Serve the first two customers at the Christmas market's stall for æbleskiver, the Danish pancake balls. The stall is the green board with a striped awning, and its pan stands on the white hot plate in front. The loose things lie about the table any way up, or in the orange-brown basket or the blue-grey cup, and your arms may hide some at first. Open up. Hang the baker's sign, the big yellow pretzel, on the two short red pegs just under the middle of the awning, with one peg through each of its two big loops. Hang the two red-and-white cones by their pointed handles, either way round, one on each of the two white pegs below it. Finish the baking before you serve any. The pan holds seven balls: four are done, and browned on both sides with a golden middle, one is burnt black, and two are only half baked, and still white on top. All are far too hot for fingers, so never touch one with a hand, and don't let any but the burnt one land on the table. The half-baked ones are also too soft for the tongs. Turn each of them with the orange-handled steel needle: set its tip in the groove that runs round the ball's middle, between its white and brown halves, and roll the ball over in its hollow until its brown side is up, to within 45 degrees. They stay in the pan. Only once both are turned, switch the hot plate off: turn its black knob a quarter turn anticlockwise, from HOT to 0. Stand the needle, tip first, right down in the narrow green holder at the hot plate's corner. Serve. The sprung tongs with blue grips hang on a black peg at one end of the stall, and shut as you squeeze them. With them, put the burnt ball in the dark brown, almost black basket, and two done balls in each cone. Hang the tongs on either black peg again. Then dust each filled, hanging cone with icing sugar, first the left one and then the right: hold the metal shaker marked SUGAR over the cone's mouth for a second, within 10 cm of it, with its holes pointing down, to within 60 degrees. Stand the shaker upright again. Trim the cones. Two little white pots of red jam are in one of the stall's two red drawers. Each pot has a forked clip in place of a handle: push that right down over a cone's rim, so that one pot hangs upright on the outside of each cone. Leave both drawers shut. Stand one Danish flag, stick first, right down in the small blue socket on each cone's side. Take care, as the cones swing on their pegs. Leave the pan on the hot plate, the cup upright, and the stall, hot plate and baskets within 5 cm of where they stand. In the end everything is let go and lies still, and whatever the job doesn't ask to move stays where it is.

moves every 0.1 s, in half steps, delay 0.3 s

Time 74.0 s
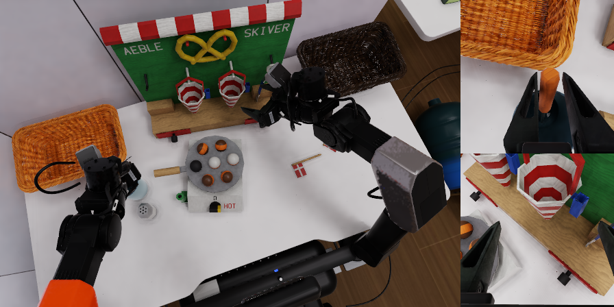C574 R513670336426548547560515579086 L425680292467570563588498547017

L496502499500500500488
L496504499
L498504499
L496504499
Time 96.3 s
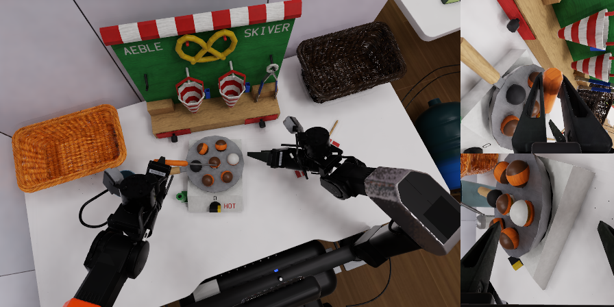C574 R516693304415545527552581529086 L460670296503557582535423553014

L532508539
L522512527
L517520519
L513522516
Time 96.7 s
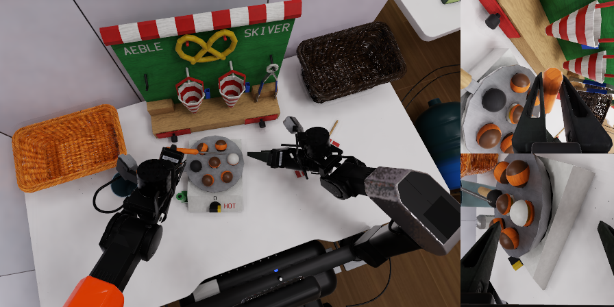C574 R516693304415545527552581529086 L466670303503557582536423552014

L512524513
L509518512
L505518508
L503518503
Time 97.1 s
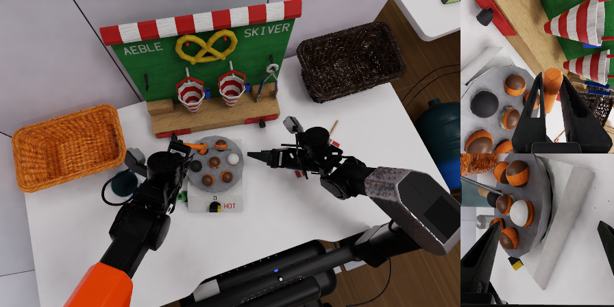C574 R516693304415545527552581529086 L469673306503558582537423553014

L502520501
L500524500
L500518500
L500512500
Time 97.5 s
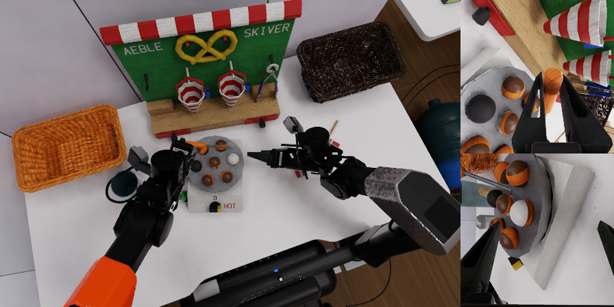C574 R516693304415545527552581529086 L470674307503557582537423552014

L499506502
L499504502
L499506502
L500506500
